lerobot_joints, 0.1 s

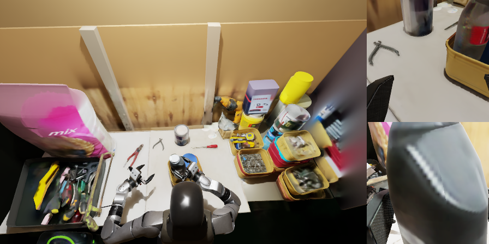R joints -38 -32 22 -47 62 39 -17, 262 49 280, 58 81 7, 82 -58 -1, 73. L joints 17 69 12 -9 -59 0 -39, 276 220 151, 74 -62 -27, -64 -77 2, 82. Camera -86 24 1065, 62 0 -78, 1 -100 1
{"right_j1.pos": -38.0, "right_j2.pos": -32.2, "right_j3.pos": 22.0, "right_j4.pos": -46.8, "right_j5.pos": 61.7, "right_j6.pos": 38.9, "right_j7.pos": -16.6, "right_grip.pos": 88, "left_j1.pos": 17.2, "left_j2.pos": 68.8, "left_j3.pos": 12.2, "left_j4.pos": -8.8, "left_j5.pos": -59.1, "left_j6.pos": -0.2, "left_j7.pos": -39.3, "left_grip.pos": 99}

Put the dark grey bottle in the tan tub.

{"right_j1.pos": -33.0, "right_j2.pos": -32.2, "right_j3.pos": 25.9, "right_j4.pos": -45.2, "right_j5.pos": 52.6, "right_j6.pos": 33.3, "right_j7.pos": -11.1, "right_grip.pos": 69, "left_j1.pos": 17.2, "left_j2.pos": 68.8, "left_j3.pos": 12.2, "left_j4.pos": -8.8, "left_j5.pos": -59.1, "left_j6.pos": -0.2, "left_j7.pos": -39.3, "left_grip.pos": 100}
